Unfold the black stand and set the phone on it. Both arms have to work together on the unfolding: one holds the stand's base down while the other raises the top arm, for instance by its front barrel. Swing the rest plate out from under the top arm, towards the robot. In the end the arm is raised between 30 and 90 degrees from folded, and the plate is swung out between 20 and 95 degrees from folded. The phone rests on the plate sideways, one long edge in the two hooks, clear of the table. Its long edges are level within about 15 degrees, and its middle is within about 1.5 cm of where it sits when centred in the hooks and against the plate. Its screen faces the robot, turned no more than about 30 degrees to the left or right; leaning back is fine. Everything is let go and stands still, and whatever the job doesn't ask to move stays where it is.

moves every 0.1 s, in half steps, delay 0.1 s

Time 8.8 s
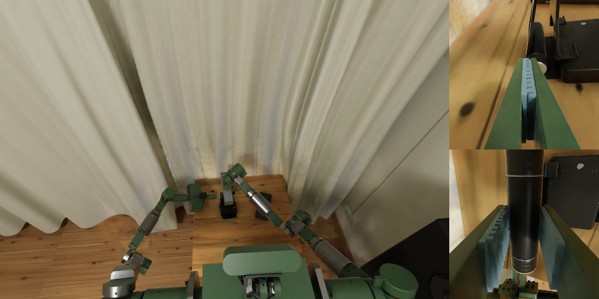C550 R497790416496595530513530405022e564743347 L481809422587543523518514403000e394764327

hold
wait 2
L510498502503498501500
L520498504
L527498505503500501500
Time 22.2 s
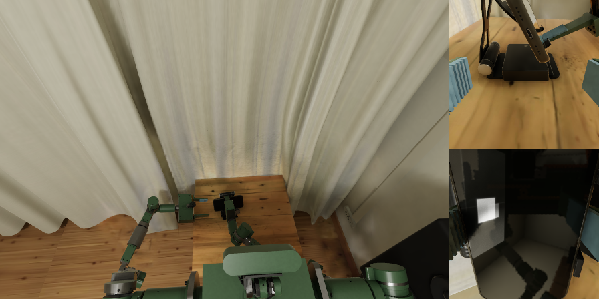C550 R498798407487548587508588453080e580778304 L471802403596526513513500401086e388770312

hold
R500500500500500500514
R500500500500500500506
hold
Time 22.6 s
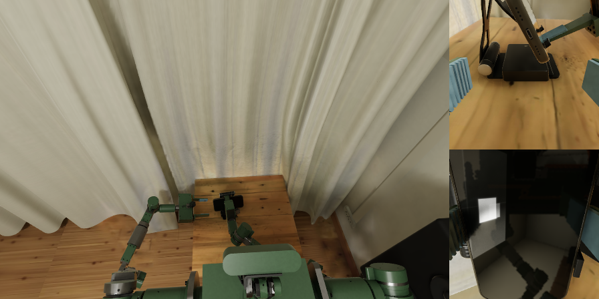C550 R498798407487548587508588453085e580778304 L471802403596526513513500401086e388770312

hold
hold
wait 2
R499498494
R501494488
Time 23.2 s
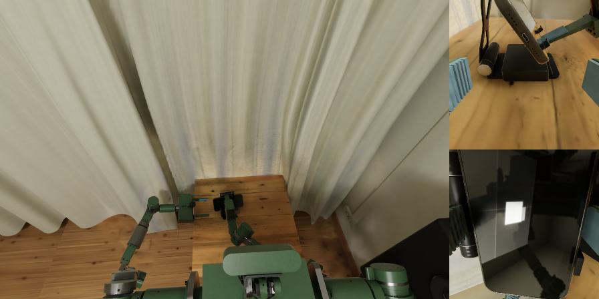C550 R498798407487548587508588453086e580779303 L471802403596526513513500401086e388770312

R505484469
R508474452
R509470440
R510466433
